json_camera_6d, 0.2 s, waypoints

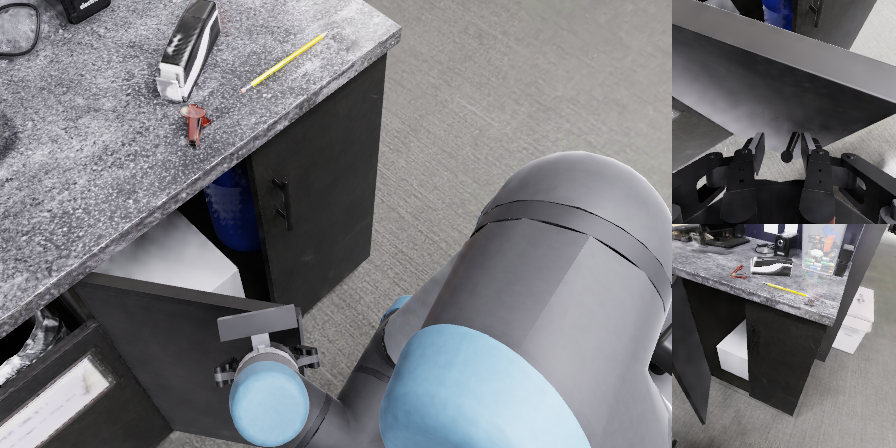R -95 183 967, -10 2 99, 98 -17 11, 34. Camera 798, 0 -53 -85
{"arm": {"position": [-0.095, 0.183, 0.967], "rotation": [-0.173, -0.985, 0.006, 0.979, -0.171, 0.106], "gripper": 0.034}}

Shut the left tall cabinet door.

{"arm": {"position": [-0.089, 0.173, 0.977], "rotation": [-0.176, -0.984, 0.011, 0.979, -0.174, 0.102], "gripper": 0.034}}
